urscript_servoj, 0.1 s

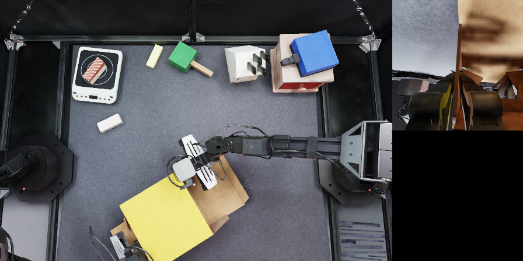R joints -9 18 20 76 25 -103, -14 55 67, -33 67 -67, -88 -47 -4, 3. L joints -54 22 26 63 59 -127, -200 115 35, 41 -65 -64, 85 53 2, 0. Camera -3 -1 857, 14 0 -99, 0 -100 0
servoj([-0.1511, 0.3061, 0.3578, 1.3277, 0.4424, -1.8023]) # right
rq_move(242) # right
servoj([-0.9385, 0.3879, 0.4515, 1.1075, 1.0364, -2.2245]) # left
rq_move(255) # left

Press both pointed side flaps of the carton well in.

servoj([-0.1555, 0.3078, 0.3597, 1.3072, 0.4422, -1.7805]) # right
rq_move(255) # right
servoj([-0.9706, 0.3638, 0.4636, 1.0891, 1.0556, -2.2368]) # left
